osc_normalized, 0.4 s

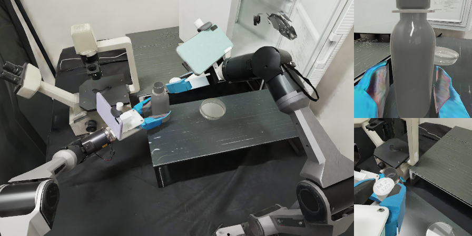R 383 -128 340, 71 42 -57, 51 -86 1, 39. L 436 -93 204, 31 -95 1, -95 -31 1, 53. Camera -115 31 776, 63 -20 -75, -31 -95 -1

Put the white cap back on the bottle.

[0.194, 0.186, -0.020, 0.060, -0.105, 0.002, 0.58, 0.000, 0.000, 0.000, 0.000, 0.000, 0.000, 0.35]
